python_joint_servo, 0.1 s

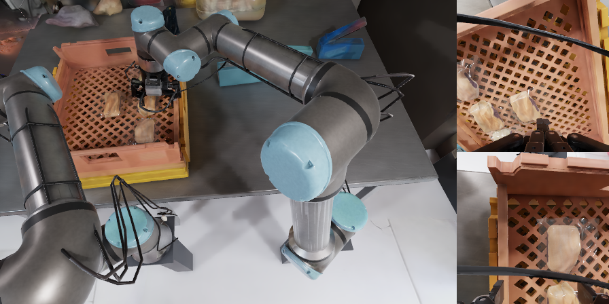R joints 130 -72 81 -105 -82 38, 389 236 257, -1 17 -98, -4 98 17, 87. L joints 118 -112 114 -114 -111 42, 352 533 348, 48 -15 -87, 30 95 0, 0. Camera -189 21 942, 48 -1 -88, -6 -100 -2
right.servo_j([2.262, -1.258, 1.409, -1.825, -1.435, 0.662])
right.gripper.move(0.087)
left.servo_j([2.054, -1.956, 1.992, -1.992, -1.938, 0.725])
left.gripper.move(0.000)

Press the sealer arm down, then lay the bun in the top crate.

right.servo_j([2.081, -1.366, 1.493, -1.776, -1.417, 0.478])
right.gripper.move(0.088)
